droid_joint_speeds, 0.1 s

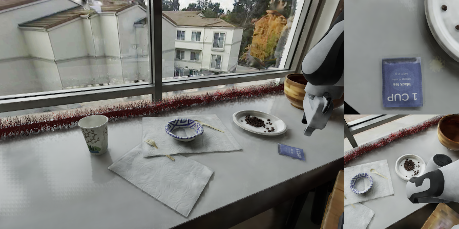R joints 7 -4 -59 -168 -2 166 -20, 214 -247 115, 3 4 -100, 27 -96 -3, 78. Camera 169 423 405, 62 -63 -46, -70 -71 2

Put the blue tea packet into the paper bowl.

[-0.82, 0.55, 1.27, 0.33, 1.97, 0.10, -1.27, 0.00]
